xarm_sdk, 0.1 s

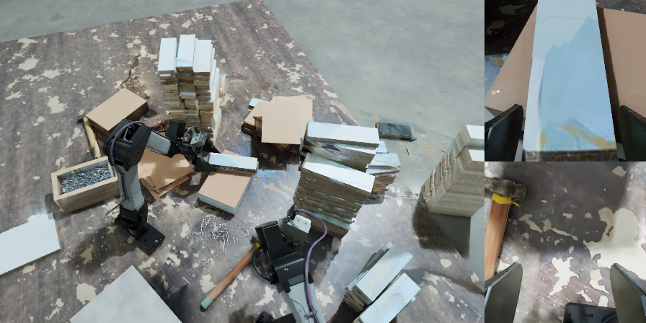R 153 -192 201, 63 8 -77, 14 -99 1, 69. L 375 243 82, 44 -88 -18, -90 -44 -2, 76. Camera -178 -267 1103, 48 33 -81, 58 -82 1
right.set_servo_cartesian([153.3, -192.4, 201.1, 179.3, -39.3, 8.6])
right.set_gripper_position(679)
left.set_servo_cartesian([375.3, 243.1, 82.2, -172.5, -79.5, -71.4])
left.set_gripper_position(738)

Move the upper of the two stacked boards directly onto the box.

right.set_servo_cartesian([153.4, -192.6, 201.2, 179.3, -39.3, 8.6])
right.set_gripper_position(688)
left.set_servo_cartesian([363.0, 237.8, 67.4, -189.8, -80.2, -55.7])
left.set_gripper_position(747)
